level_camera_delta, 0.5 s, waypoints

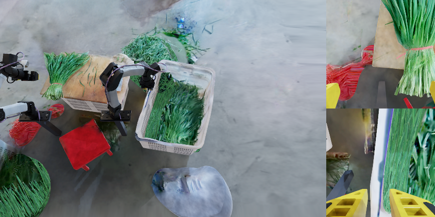R -112 1276 799, 1 100 3, 99 0 -16, 23. L -886 1138 801, 1 91 41, 100 0 0, 94. Camera 1703, 0 89 45, 100 0 0

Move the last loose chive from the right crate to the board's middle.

R657592434496501502501 L500500500500500500500
